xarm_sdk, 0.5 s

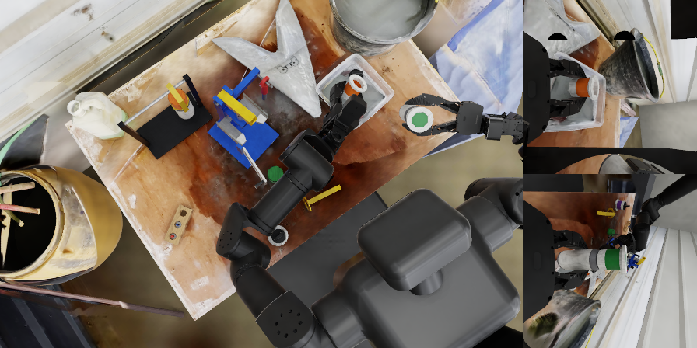R 248 -306 159, 66 67 -33, 75 -55 38, 50. L 402 -257 58, 47 -69 -56, -88 -41 -24, 46. Camera 226 175 1210, 10 -7 -99, -57 -82 0
right.set_servo_cartesian([248.2, -306.4, 158.6, 130.7, -59.8, 98.9])
right.set_gripper_position(392)
left.set_servo_cartesian([401.6, -257.2, 57.7, -156.8, -52.8, -84.1])
left.set_gripper_position(360)

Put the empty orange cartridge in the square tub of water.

right.set_servo_cartesian([248.3, -306.5, 158.6, 130.5, -59.8, 99.0])
right.set_gripper_position(58)
left.set_servo_cartesian([402.3, -256.9, 51.6, -157.2, -52.5, -83.9])
left.set_gripper_position(498)
